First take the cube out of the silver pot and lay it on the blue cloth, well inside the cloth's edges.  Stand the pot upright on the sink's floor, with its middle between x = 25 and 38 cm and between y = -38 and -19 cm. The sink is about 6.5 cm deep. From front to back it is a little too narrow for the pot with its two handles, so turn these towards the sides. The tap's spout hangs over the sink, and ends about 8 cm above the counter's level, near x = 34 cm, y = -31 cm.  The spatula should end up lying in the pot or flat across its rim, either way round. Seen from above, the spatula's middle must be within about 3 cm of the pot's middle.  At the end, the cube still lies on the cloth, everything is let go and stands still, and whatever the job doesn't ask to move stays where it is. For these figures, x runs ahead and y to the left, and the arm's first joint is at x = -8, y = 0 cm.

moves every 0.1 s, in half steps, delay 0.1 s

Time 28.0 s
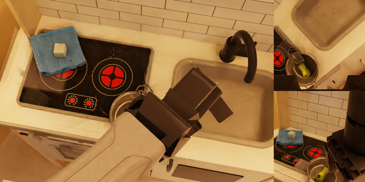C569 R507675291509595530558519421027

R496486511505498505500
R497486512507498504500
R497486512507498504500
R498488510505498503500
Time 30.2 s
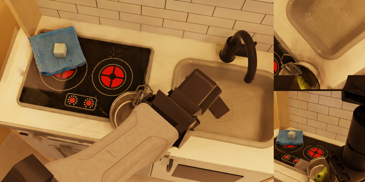C569 R508687297504595531559523423027

R495514505503496495500
R495516505503496497500
R493516503503496497500
R495510503501496496472
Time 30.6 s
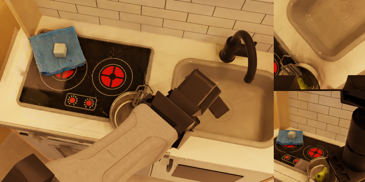C569 R508688297504595532560523423027

R499504504501496496472
R503500505503498497486
hold
R502500498
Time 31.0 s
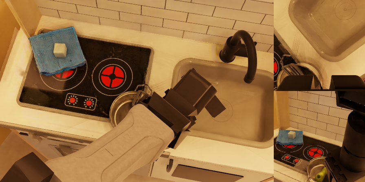C569 R507689298504594533561523424003

R503500497
R501490496
R501480496
R501464496
R501450496
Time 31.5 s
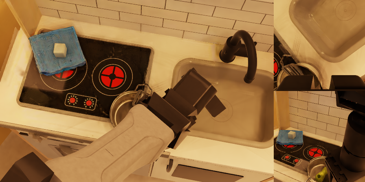C569 R507689298505594533561524425003

R501450496
R502454498
R505458503
R507460504
